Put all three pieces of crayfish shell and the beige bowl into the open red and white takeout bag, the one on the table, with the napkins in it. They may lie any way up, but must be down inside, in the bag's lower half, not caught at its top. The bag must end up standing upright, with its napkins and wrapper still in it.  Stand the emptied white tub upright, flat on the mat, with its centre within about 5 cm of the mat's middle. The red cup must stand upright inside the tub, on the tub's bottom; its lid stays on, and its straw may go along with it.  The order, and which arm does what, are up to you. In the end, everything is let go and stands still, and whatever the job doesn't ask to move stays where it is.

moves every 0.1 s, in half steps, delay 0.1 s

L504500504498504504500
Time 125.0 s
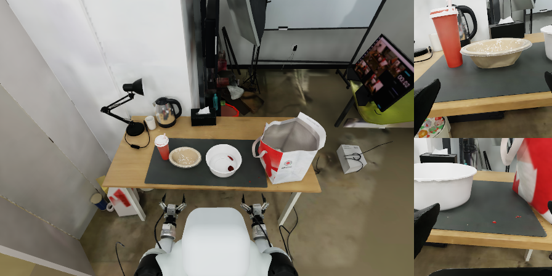C547 R558756388500502600600492500098e556751222 L449759391505503600600507495099e442753225

L510498508496508510500
L521492517493518522494e395502531
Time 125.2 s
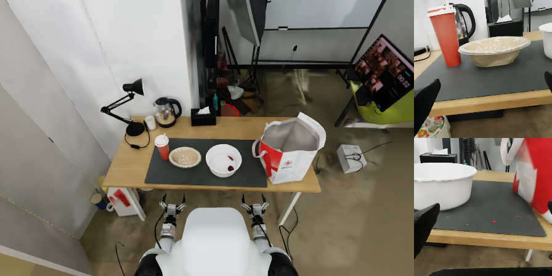C547 R558756388500502600600492500098e556751222 L449759391507505600599509493098e439753225

L531490525491528530494e364504549
L539484530494532536492
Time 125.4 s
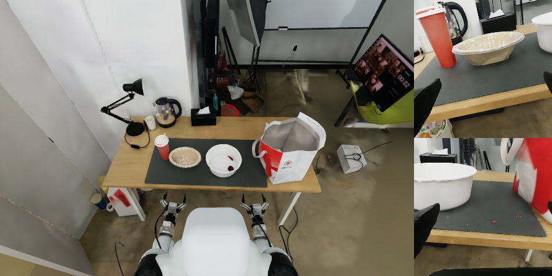C547 R558756388500502600600492500098e556751222 L452760393514510599597517485096e429754229

L538486532492532538495
L538482532494532538493
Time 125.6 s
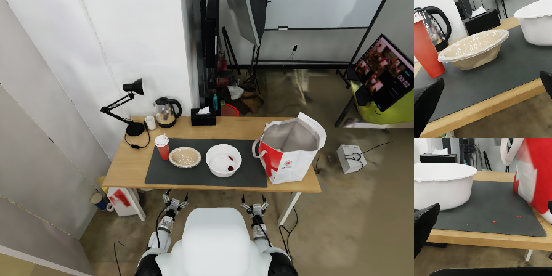C547 R558756388500502600600492500098e556751222 L457759397526518595589532469090e415755237

L538480532496532538495
L540484532494532540493
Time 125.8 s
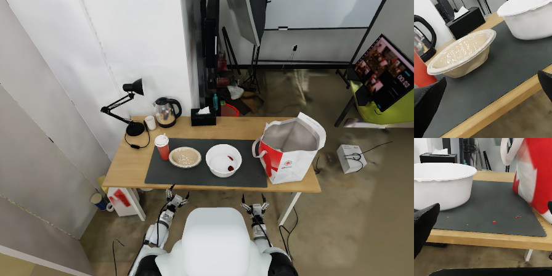C547 R558756388500502600600492500098e556751222 L460758399533523592582541461087e408755244

L542484532496532540495
L542482532498532540493
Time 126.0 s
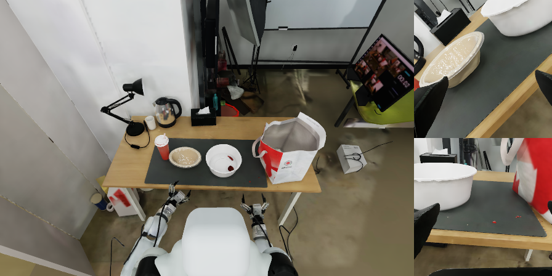C547 R558756388500502600600492500098e556751222 L465757402539531587570551450084e398754256

L540488532496532540495
L540486534496532540494
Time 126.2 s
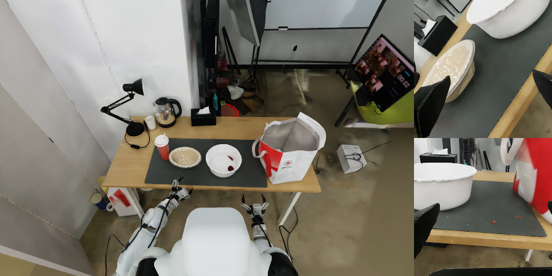C547 R558756388500502600600492500098e556751222 L469756405544538581555559442080e390751268

L538484536498532540500
L538484534498530540494
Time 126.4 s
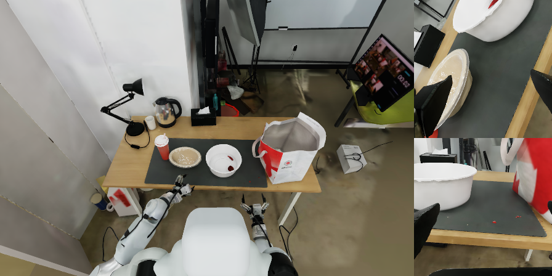C547 R558756388500502600600492500098e556751222 L474755408548546575538565435077e384747283

L536486534498530542495
L538486534500530542494
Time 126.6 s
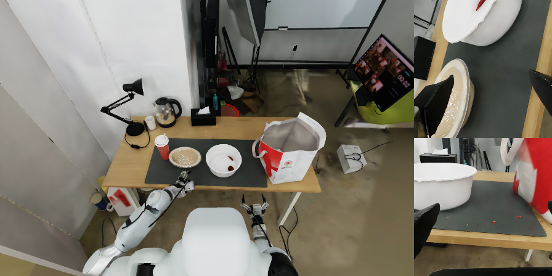C547 R558756388500502600600492500098e556751222 L478754410548555568520569430073e382742297

L536484536500530540500e522468625
L540486534498530540494e538472622
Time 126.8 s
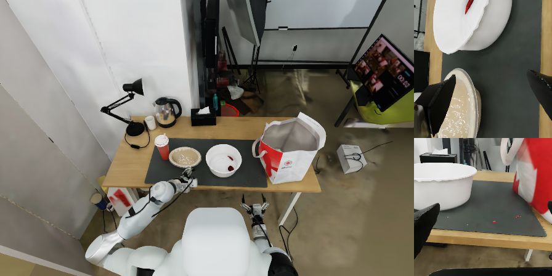C547 R558756388500502600600492500098e556751222 L481754413546563563501570429070e382738310

L538484536500528542495
L536486534500528542493
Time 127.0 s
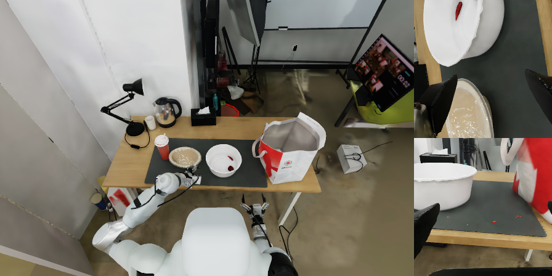C547 R558756388500502600600492500098e556751222 L485753416543570557483568429067e386735322

L534490534498530542495
L532494535500528542493
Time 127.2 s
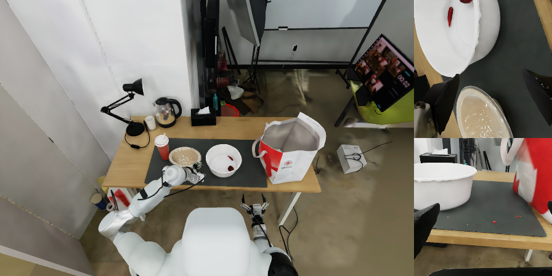C547 R558756388500502600600492500098e556751222 L489752419538576552464564432063e391730334

L530494537500526542495
L530500533500526544493e548408584
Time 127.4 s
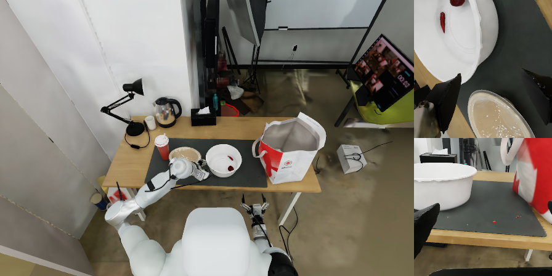C547 R558756388500502600600492500098e556751222 L493751423529583548444555438058e398722346

L526504535500524544495e548400576
L514510531502520540493
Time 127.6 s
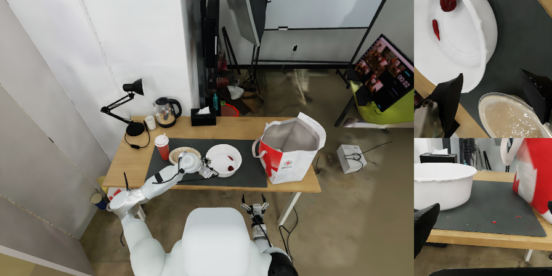C547 R558756388500502600600492500098e556751222 L496751425522586546434548442055e402716352

L509516528502516534495
L503516518501510522495e523448525
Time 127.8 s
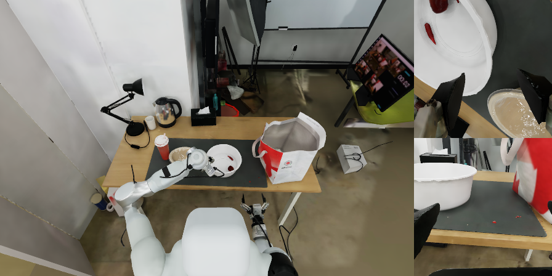C547 R558756388500502600600492500098e556751222 L497753428513588545424538448051e407709357

L500510510501506514500e507446516
L492502508502502508500
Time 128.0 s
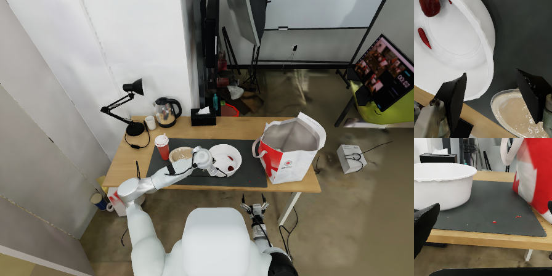C547 R558756388500502600600492500098e556751222 L498754429509589545419533451049e410705360

L500502504
hold
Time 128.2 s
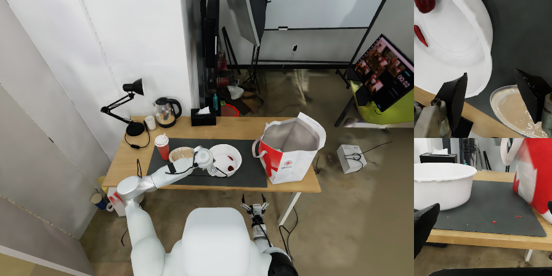C547 R558756388500502600600492500098e556751222 L497754430507589545419532451048e410702360

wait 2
L502512506
L503524512
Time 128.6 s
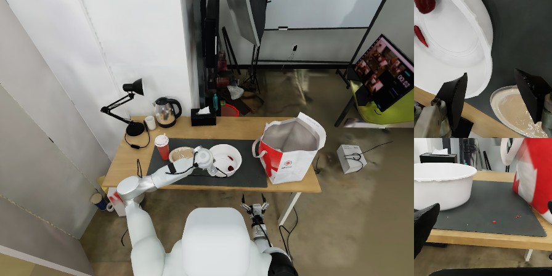C547 R558756388500502600600492500098e556751222 L497755430508589546419532452048e410702360

L505550524e508488506
L508568534e514488509
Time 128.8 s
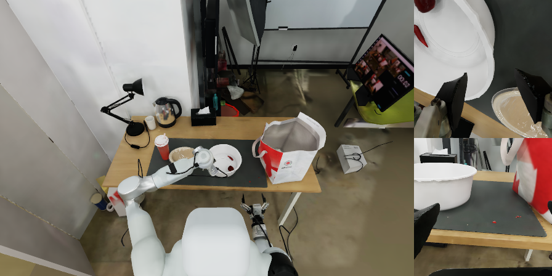C547 R558756388500502600600492500098e556751222 L498758432508588546418532452048e410702361

L500562534498498502494
L499552528498498502494
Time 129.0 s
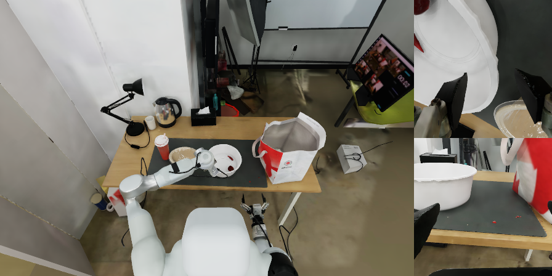C547 R558756388500502600600492500098e556751222 L499764435508589546418532452047e412702361

L501538520500500500484
L501528512500500500486e504488504
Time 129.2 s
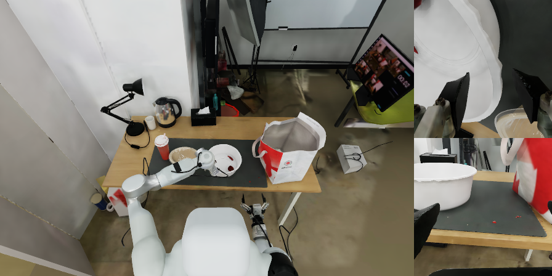C547 R558756388500502600600492500098e556751222 L500769438508589545418532452041e413703362

L498514506500500500468e502482504
L496502504500500502475
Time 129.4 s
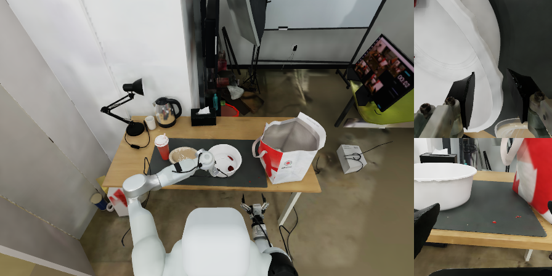C547 R558756388500502600600492500098e556751222 L500772439508589545418532452027e414702362

L498498502500500500485
hold
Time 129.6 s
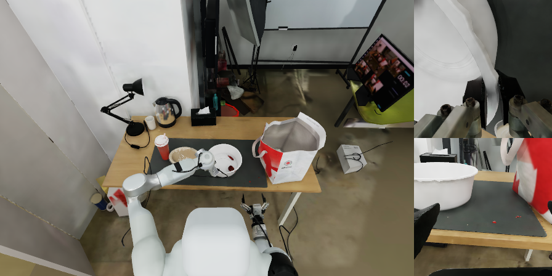C547 R558756388500502600600492500098e556751222 L500772439508589545418532452009e414701362

hold
hold
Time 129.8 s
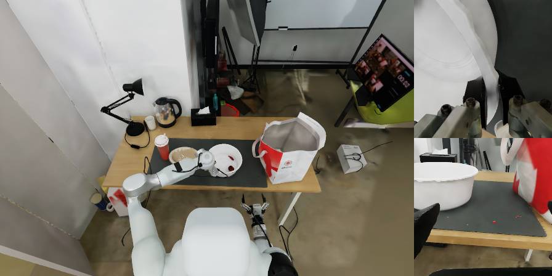C547 R558756388500502600600492500098e556751222 L500772439508589545418532452009e414701362

hold
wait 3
R490500506500496494500 L498486502502500502491
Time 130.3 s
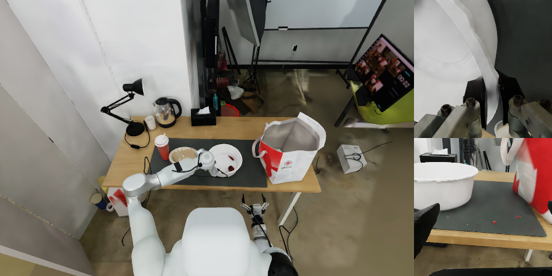C547 R558756388500502600600492500098e557752222 L500772439508589545418532452009e414701362

R481500513499492488500 L494470504504502504491
R457500530497482478494e598518537 L481444519513512513491
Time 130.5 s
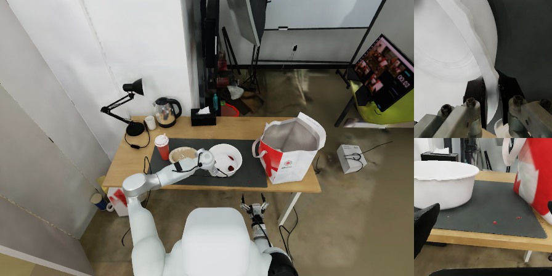C547 R557756388499502600599489502098e559752223 L499770439507589546418531452009e413700362

R440502541494472468494e631524560 L465426532521520521491e480438497
R428498547496466460490 L460420536527524523491e471432489
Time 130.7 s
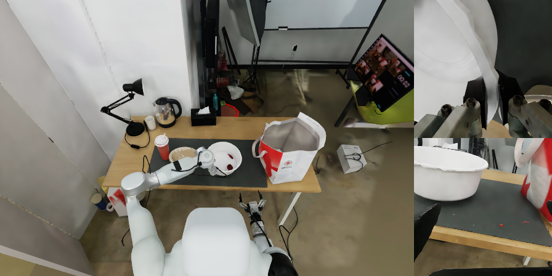C547 R550757393488505599596476513094e571755229 L496762442504586552412528461009e411694362

R426500548496468460493 L456422536529526525491
R424498548496468460491 L455428530529528525491
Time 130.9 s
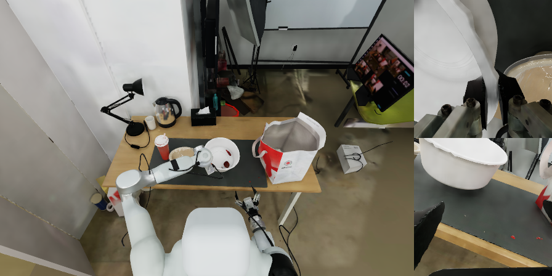C547 R544757397480509598591466522090e579757236 L492756446502581558408525469009e409690361

R422498548496466460494e579522612 L455428530529528525491
R424496548496468460492 L455432528529526523491
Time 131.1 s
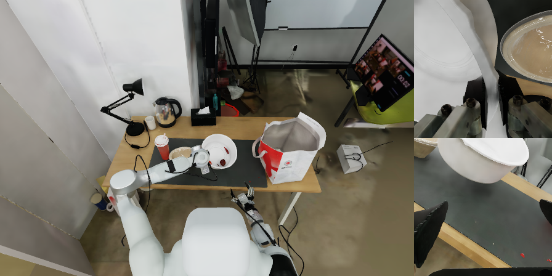C547 R534757402468516593579451536083e589761249 L485746450502573568403517484009e403685358

R426496546496468460494 L455432528529526523491
R422492546496468460492 L451436526529524525491
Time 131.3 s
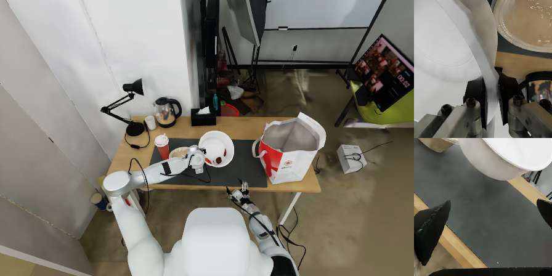C547 R526757407459523588566441546079e596762263 L480739454503565576401510496009e399682354

R424492548498468458494 L451438528529524525491
R422490546498468458492 L451444526529524525491
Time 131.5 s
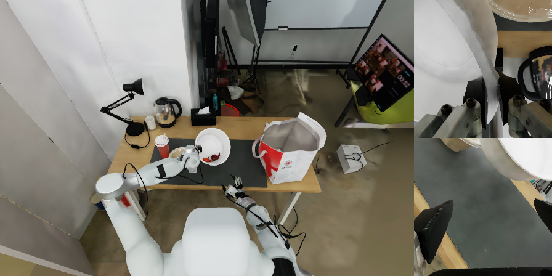C547 R520757410455529584555434552076e600762275 L477734457504559581400503503009e395680351

R426494548498470458494e506484658 L449448526529522525491
R424492548498470458492e485478657 L451454526529522525491
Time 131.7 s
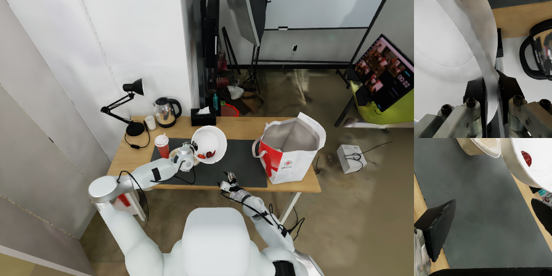C547 R512757415450538578537428558071e602760291 L471727460506550587401493511009e390679347

R422492548496470458494 L449458526529522527491
R424492550496472458491 L447466527527522527491
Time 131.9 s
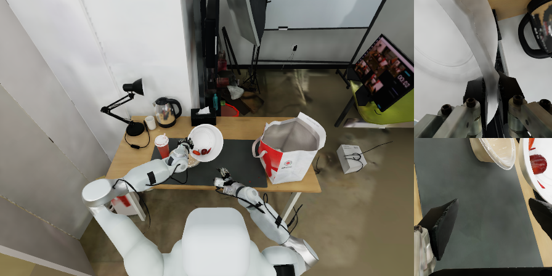C547 R501756420448549570513424564065e600756312 L465721464510538592404478520009e385678341

R426494552498472456494 L449468528527522527491e466510460
R426502552498472456491e430450633 L446472533527520527491e470512463
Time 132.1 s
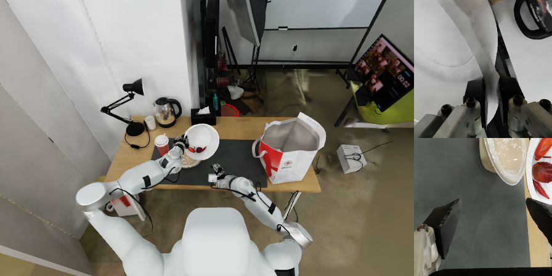C547 R495756424449556565499424565062e597752324 L462718466514532594408469525009e382678338

R431506555498474456493e416448620 L446482533525520527491
R440518549496480462491 L451490530521518527491
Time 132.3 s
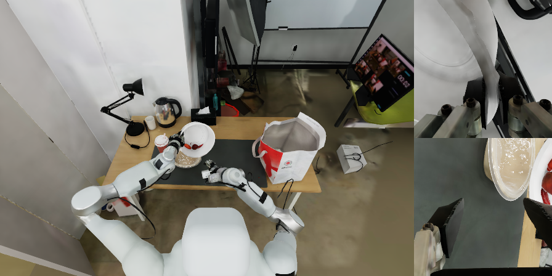C547 R487756428452565560480426564057e590746337 L457715469520523595414457528009e379679334

R454522548496484466494 L453490528519516523491
R472526533497490476494 L467490522513512515491
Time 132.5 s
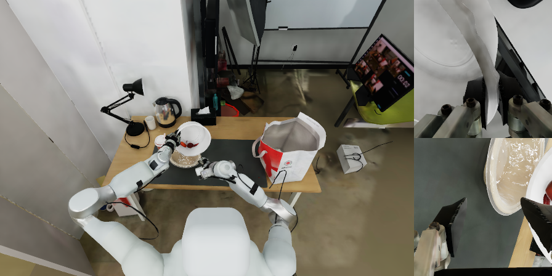C547 R480759434458573554462432563050e582739348 L452714472526517595423445531009e377679332

R485518525499496486500 L473496515508506510491
R496514510500498492500e499478516 L490494508506502504491
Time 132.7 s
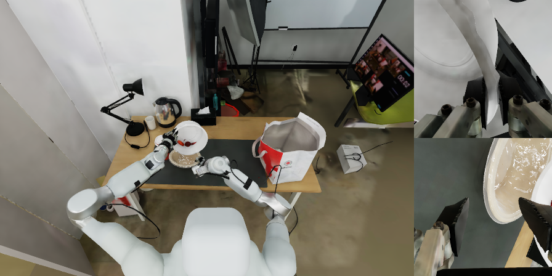C547 R478760436461575554459434562048e579737351 L450714474527516595425442531009e377679331

R498504504e504484510 L496498502
R504500504
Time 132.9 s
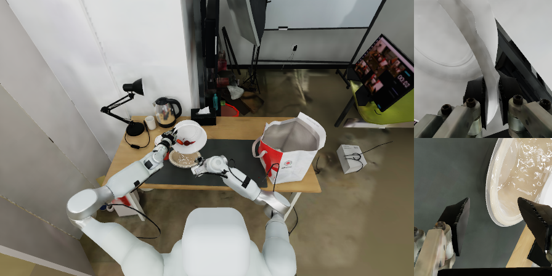C547 R478761437462576553457435562047e578735353 L449713474528515595425441531009e377679331

hold
hold
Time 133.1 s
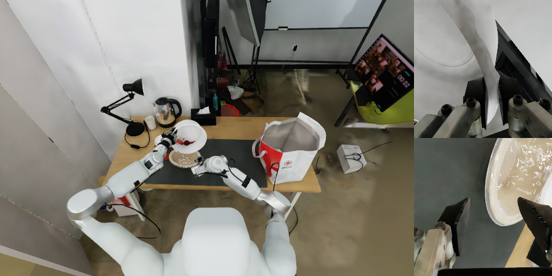C547 R478761437462576553457435562047e579735353 L449713474527515595425441531009e377679331

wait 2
R496508510
R491518518
R478540533498500500500
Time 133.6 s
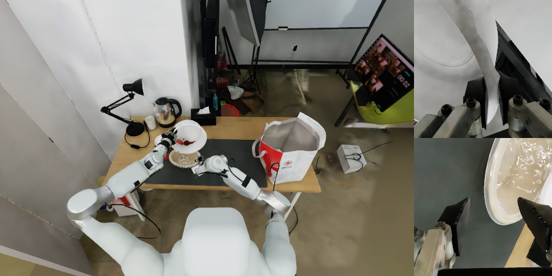C547 R478762438462576553457434562047e578735353 L449713474527515595425441531009e377679331

R470558545e465494516
R476562539496502498494e469492516
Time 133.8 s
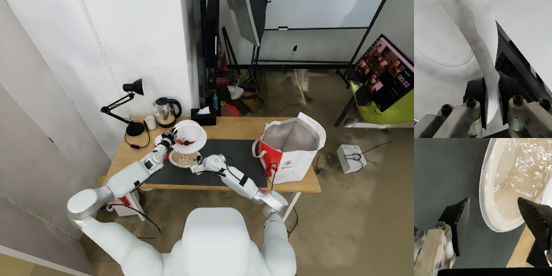C547 R475766442461575553457434562047e575735354 L449713474527515595425441531009e377679331

R484550533498502496494
R485530523500500500485
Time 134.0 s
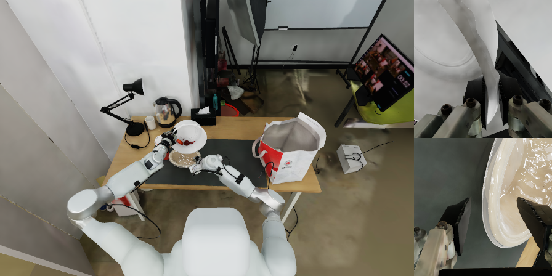C547 R473772446462576553457435563044e572735355 L449713474527515595425441531009e377679331

R491522514500500500488
R496514506498500500470
